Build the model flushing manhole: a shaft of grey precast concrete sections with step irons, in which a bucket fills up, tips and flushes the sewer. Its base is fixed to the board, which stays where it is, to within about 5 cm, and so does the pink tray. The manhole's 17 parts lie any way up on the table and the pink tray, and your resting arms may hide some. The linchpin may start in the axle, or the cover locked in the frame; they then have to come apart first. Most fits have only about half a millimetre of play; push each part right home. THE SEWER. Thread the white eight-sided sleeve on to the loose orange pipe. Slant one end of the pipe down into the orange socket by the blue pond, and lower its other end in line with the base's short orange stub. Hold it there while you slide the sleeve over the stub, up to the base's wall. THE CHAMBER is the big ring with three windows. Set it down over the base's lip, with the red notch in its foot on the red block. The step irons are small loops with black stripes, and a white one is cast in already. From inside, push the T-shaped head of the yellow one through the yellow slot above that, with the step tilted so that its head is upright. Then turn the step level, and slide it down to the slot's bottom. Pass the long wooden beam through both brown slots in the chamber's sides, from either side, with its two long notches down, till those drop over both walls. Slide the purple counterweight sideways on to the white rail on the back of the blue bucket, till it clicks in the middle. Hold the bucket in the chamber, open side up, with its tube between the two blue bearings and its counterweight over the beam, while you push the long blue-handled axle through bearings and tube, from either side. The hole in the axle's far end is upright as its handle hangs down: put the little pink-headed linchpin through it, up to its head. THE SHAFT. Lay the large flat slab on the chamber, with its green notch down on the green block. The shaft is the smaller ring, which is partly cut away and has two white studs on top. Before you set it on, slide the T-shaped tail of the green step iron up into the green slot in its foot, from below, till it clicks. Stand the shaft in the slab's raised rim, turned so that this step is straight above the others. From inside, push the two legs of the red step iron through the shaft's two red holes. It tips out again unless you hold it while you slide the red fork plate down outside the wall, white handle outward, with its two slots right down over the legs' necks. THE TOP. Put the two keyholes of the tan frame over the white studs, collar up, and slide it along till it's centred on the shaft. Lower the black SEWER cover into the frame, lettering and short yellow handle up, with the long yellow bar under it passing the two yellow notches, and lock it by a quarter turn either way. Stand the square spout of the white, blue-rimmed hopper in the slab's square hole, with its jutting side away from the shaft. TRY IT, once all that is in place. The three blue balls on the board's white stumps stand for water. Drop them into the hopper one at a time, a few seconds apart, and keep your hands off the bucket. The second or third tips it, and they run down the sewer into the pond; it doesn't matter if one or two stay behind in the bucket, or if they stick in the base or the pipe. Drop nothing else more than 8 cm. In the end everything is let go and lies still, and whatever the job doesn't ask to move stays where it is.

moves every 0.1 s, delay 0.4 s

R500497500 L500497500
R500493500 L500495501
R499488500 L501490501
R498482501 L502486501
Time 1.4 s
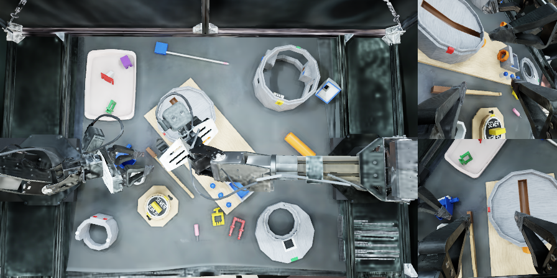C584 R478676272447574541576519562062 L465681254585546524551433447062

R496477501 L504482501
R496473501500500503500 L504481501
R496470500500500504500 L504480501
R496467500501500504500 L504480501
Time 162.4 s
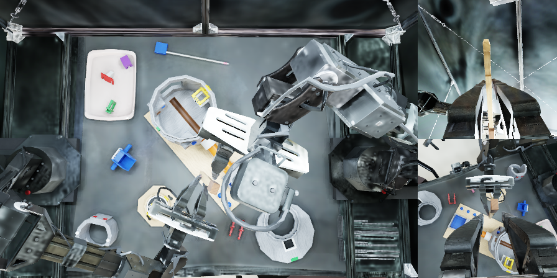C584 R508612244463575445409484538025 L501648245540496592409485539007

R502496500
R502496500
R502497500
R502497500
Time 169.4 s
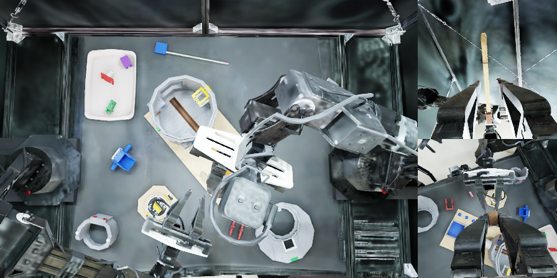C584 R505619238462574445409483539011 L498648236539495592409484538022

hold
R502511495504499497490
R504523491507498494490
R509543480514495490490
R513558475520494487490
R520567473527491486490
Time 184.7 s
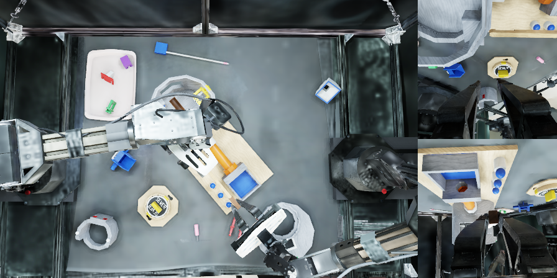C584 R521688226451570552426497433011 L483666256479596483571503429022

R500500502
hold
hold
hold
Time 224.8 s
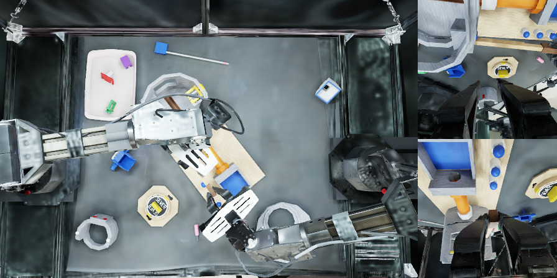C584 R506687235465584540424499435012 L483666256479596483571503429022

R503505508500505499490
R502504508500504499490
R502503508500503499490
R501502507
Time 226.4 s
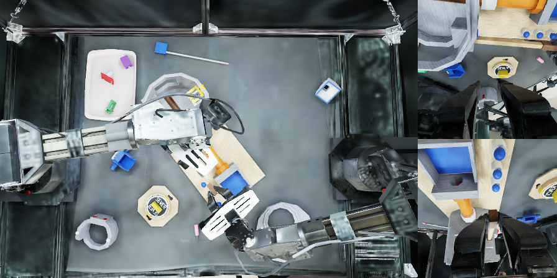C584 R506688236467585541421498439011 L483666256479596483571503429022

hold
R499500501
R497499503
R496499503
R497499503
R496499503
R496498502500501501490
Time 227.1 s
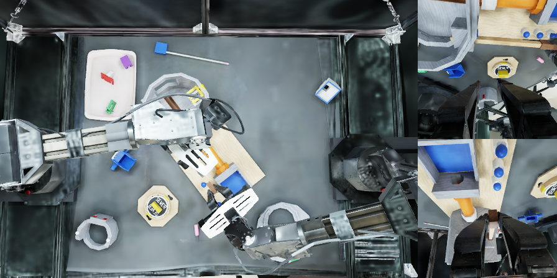C584 R506688236467585541421499439011 L483666256479596483571503429022

R496498503
R496498503
R496498503
R495498504
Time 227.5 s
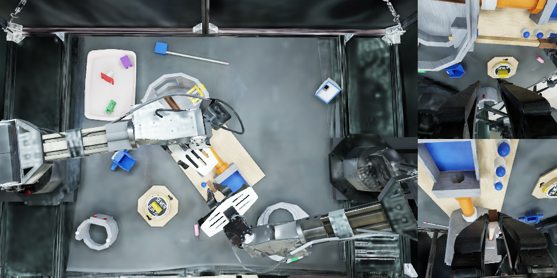C584 R506689237468585541421500439011 L483666256479596483571503429022

R495498505
R495498506501501502490
R495498506
R496498504
R497497501
R497497501
R498498501
R498498501
R498498500
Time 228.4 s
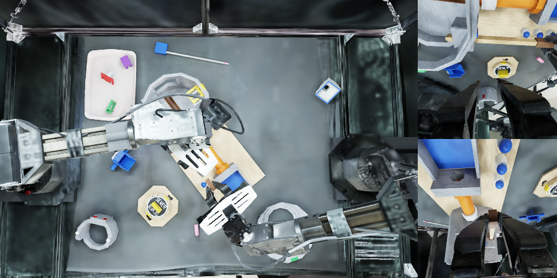C584 R505689238467584542421500439011 L483666256479596483571503429022

R497497501
R498499500
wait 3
R497500503
R495499506
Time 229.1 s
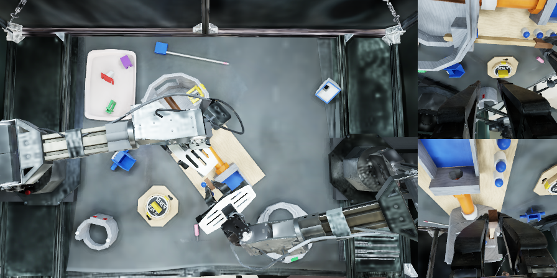C584 R504688239467584542420499440011 L483666256479596483571503429022

R494500507
R494500507
R496501506
R496502505
R496502505
R496502505
R496502505501499500490
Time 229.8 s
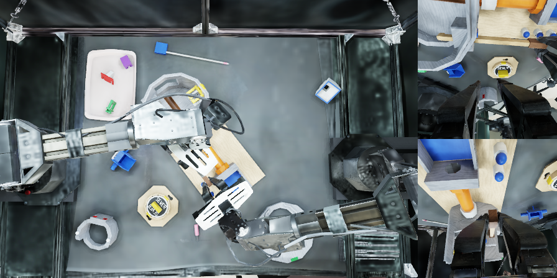C584 R502688242466584543420499440011 L483666256479596483571503429022

R496501505
R497502503
R499501501
hold
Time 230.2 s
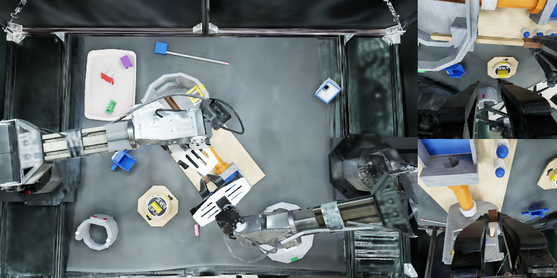C584 R501688244466584543420499440011 L483666256479596483571503429022

hold
hold
hold
hold
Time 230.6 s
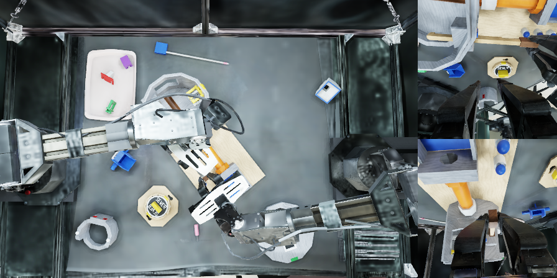C584 R500688245466584543420499440011 L483666256479596483571503429022

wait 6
R497500501 L497499503
R495500504 L495498506
R493500506 L493497508
R492500507 L492495509
R492500507 L491495510
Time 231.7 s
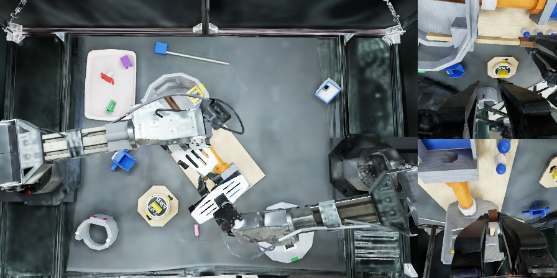C584 R500688245466584543420499439011 L483666256479596483571503429022

R492500507 L491494510
R492500507 L491494510
R493500507 L492495510
R493500507500500500490 L494496507
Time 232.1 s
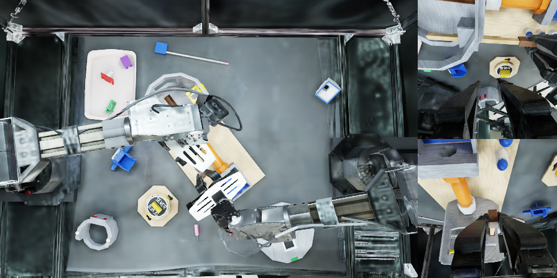C584 R498689247466584543421500439011 L481665258479596483571503430022

R493500507 L496497504
R494500504 L497499502
R496500502 L498499501
R497500501 L498499501
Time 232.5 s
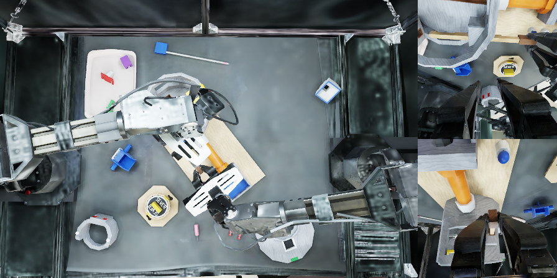C584 R496689250466584543421500439011 L479664261479596483571503430022

R498499500 L498499501
R498499500
R498499500
hold
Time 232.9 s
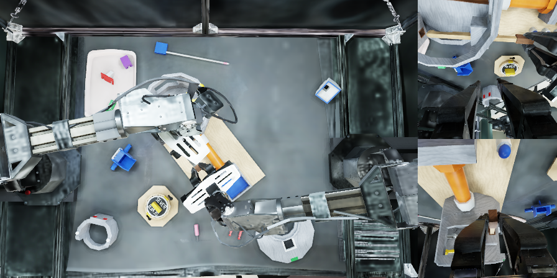C584 R495689251467584543421500439011 L479664261479596483571503429022

hold
hold
hold
R498499500
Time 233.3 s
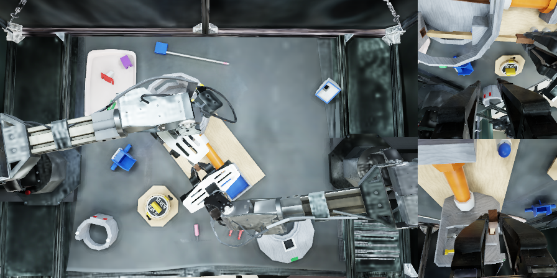C584 R495689251467584543421500439011 L478663261479596483571503429022

R497499500
R497499502
R498500501
R498499502
R497499502
R497500502
R497500502
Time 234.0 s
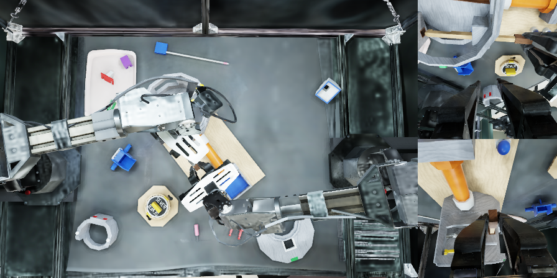C584 R494689252467584543420500440011 L478663261479596483571503429022

R497499502
R498500502
R497499502
R497500502
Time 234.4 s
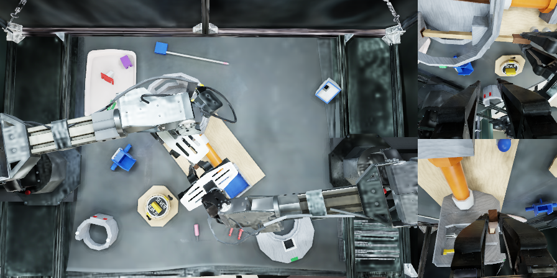C584 R494689253467584543420500440011 L478663261479596483571503429022

R498500501
hold
hold
hold
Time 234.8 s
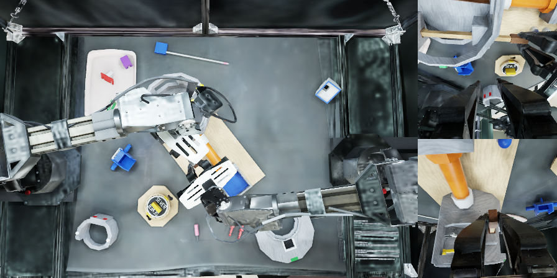C584 R493689254467584543420500440011 L478663261479596483571503429022

R497500501
R495499504
R494499506
R494499506
R494499507
R494499507
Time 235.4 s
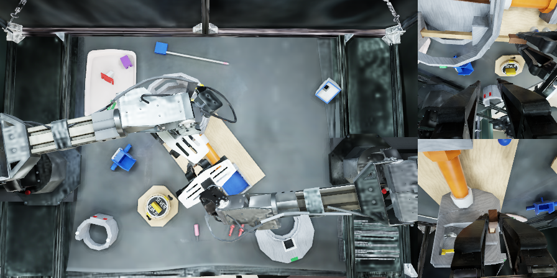C584 R492689254467584543420500439011 L478663261479596483571503429022

R494499507
R493499507
R494499507
R495499506
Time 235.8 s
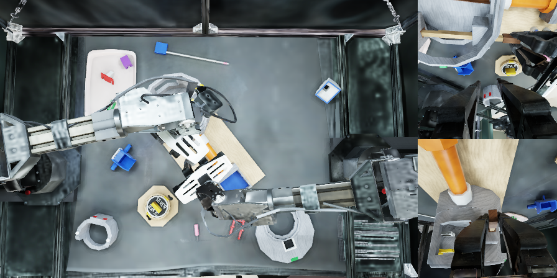C584 R490689257467584543421500439011 L478663261479596483571503429022

R496499504
R497499504
R497499503
R497499502
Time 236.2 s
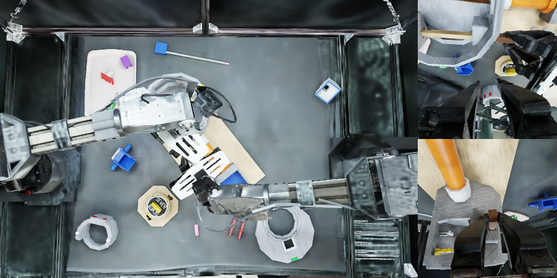C584 R488689259467584543421500439011 L478663261479596483571503429022

R498499501
hold
hold
hold
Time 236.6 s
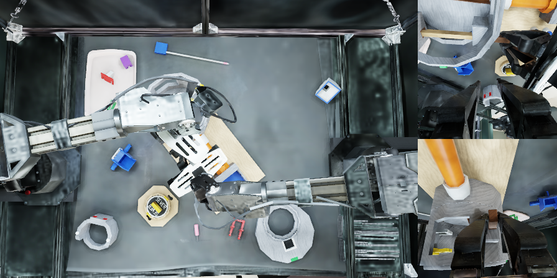C584 R487689261467584543421500439011 L478663261479596483571503429022

R500500499
hold
R500501499
R500502499
R501503499
R501504499
R501505499
R501505499
R501505499
R501504499
R501503499
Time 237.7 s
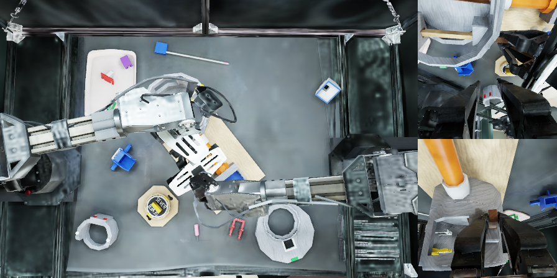C584 R487689261466584543420499439011 L478663261479596483571503429022

R502504499
R501504499
R501503499
R502503499
R501503499
R501503499
R501503499
R502503499
R502503499
R502503499
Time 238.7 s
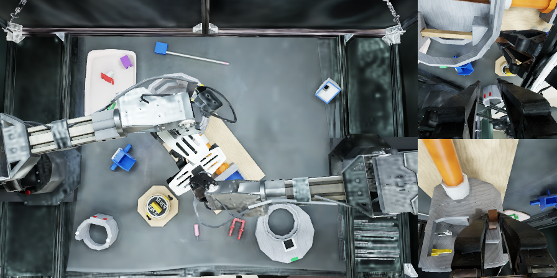C584 R487689261466584543420499439011 L478663261479596483571503429022

R501503499
R501504498
R501503498
R501500499
R500498499
R501498499
R502498499
R501498499
R502499498499499499490
R502498498
R502499497
R502498497
R502498497
R502499497
R502499497
R501499497
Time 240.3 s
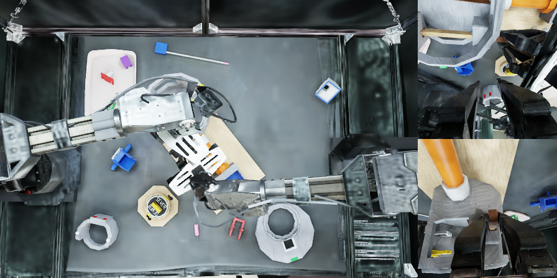C584 R487690261466584543421499439011 L478663261479596483571503429022

R502500497
R501501498
R501501498
R501501499
R502501498
hold
hold
R501500498
R501500498
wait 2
R501500499500500500516
R501500499500500500516
R500500499500500500512
R499498504
R499498507
R499498507
R499498506
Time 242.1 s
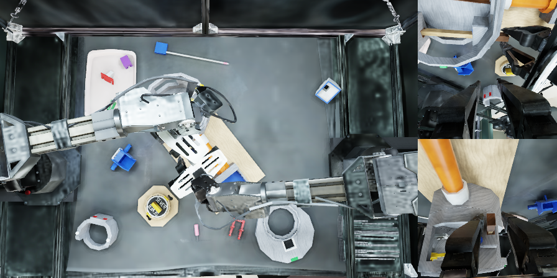C584 R488691258466584541422499438025 L478663261479596483571503429022

R499498504
R498498501
R499498500
hold
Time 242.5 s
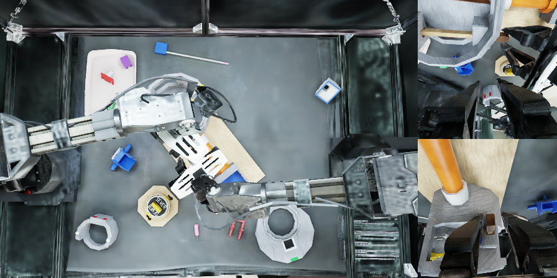C584 R488691259466584542421499438025 L478663261479596483571503429022

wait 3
R499498500
R499498500
hold
R499498500
hold
hold
R501495498 L501501508504495500500
R503491495 L502501517507489500500
R507483491499500501500 L502500533513478499500
R509477487 L502501545517470499500
R517464484495501504500 L502499554520465497521
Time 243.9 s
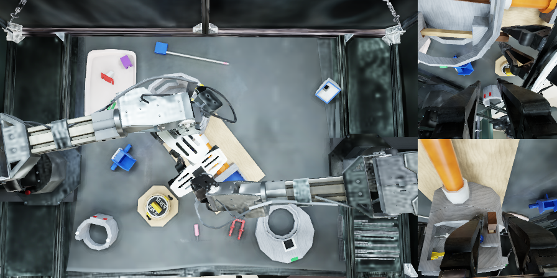C584 R488690260467584542421499439025 L478664262479596484572504430022

R525455483492502505500 L501497559521464496521
R534448484488504508500 L499496561521463494511
R539447485485504509500 L498495562521463494500
R543449484483504510500 L496497563520462493500
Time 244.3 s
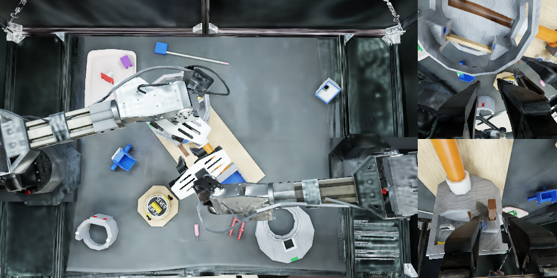C584 R490681258464584541420495440025 L479665275482598495590514460031

R545452485482504509500 L495500563518461492500
R548456484482503509500 L493512562512460492500
R550459486482503509500 L493523561507460492500
R553464484481502509500 L492537559502459492500
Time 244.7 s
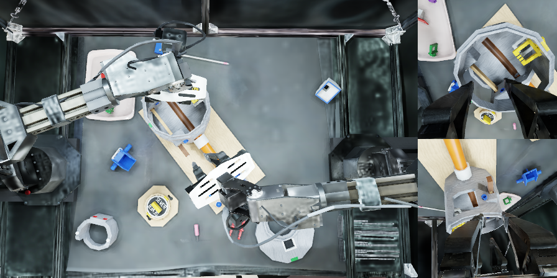C584 R501658253454584529419474447025 L477664296486598512599513510042

R554468483481501509500 L490545557498459492500
R553474483481500509500 L488550554495459491500
R552478483482500508500 L485552551494459491500
R541488485485499505500 L483553545494462492500
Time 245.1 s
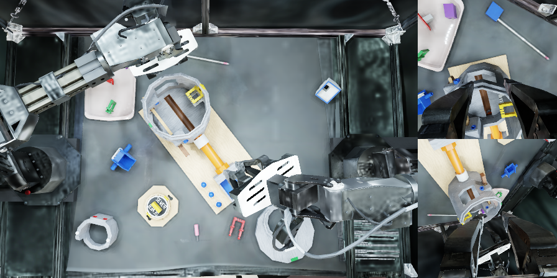C584 R519638248442581512423451458025 L474670316488598516581500559042

R530497487488499503500 L483553540494465493500
R513507491493500499500 L487544529496475495500
R502513495497500496500 L490535520497482497500
R496516496498500495500 L495521508498491499500
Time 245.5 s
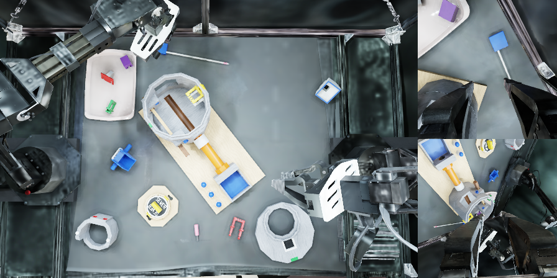C584 R538624243430571496433432470025 L469688334494600505541498591042

R495517496499500495500 L498512501498496500500
R495516496499500495500 L500507498
R494516496499500495500 L499506499
R494513497499499496500 L499506499
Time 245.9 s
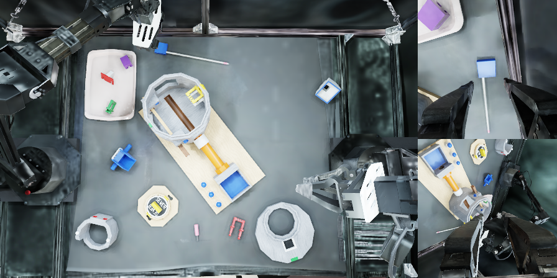C584 R543622242428569492435429473025 L465699343499600500517500599042

R496507497 L499505499
R498504499 L500503499
L499503500
hold
